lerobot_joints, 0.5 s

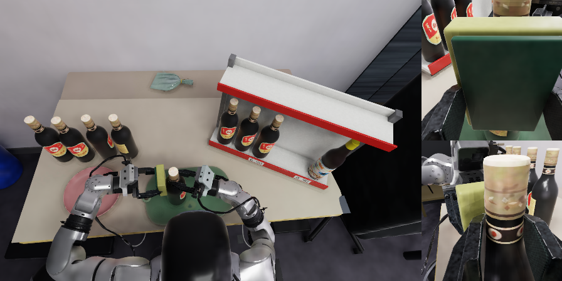R joints -37 -25 14 -33 46 43 26, 252 58 208, 25 97 5, 97 -25 -1, 28. L joints -25 72 -10 -8 -62 9 -67, 251 102 178, 12 -98 -17, -99 -13 0, 57. Camera 12 15 855, 49 -10 -87, -5 -100 8
{"right_j1.pos": -36.7, "right_j2.pos": -24.8, "right_j3.pos": 14.2, "right_j4.pos": -33.0, "right_j5.pos": 46.0, "right_j6.pos": 42.6, "right_j7.pos": 26.5, "right_grip.pos": 34, "left_j1.pos": -24.6, "left_j2.pos": 71.8, "left_j3.pos": -10.5, "left_j4.pos": -7.6, "left_j5.pos": -61.9, "left_j6.pos": 8.8, "left_j7.pos": -66.8, "left_grip.pos": 69}

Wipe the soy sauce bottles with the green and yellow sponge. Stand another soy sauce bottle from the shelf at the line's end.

{"right_j1.pos": -35.9, "right_j2.pos": -25.6, "right_j3.pos": 14.7, "right_j4.pos": -32.6, "right_j5.pos": 46.1, "right_j6.pos": 43.2, "right_j7.pos": 26.6, "right_grip.pos": 0, "left_j1.pos": -21.5, "left_j2.pos": 51.2, "left_j3.pos": -20.2, "left_j4.pos": 16.2, "left_j5.pos": -43.8, "left_j6.pos": -14.2, "left_j7.pos": -75.1, "left_grip.pos": 19}
